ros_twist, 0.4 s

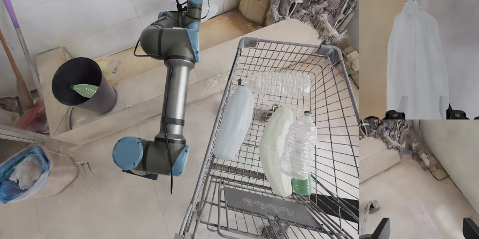R 373 -529 845, 48 0 -88, 3 -100 1, 88. L 935 491 231, 40 25 -88, 74 48 47, 43. Camera -16 198 1360, 23 17 -96, 24 -96 -11

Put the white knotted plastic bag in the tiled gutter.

right_twist: {linear: {x: 0.000, y: 0.000, z: 0.000}, angular: {x: 0.00, y: 0.00, z: 0.00}}
right_gripper: {position: 0.088}
left_twist: {linear: {x: 0.001, y: -0.002, z: -0.120}, angular: {x: 0.00, y: 0.00, z: 0.00}}
left_gripper: {position: 0.010}
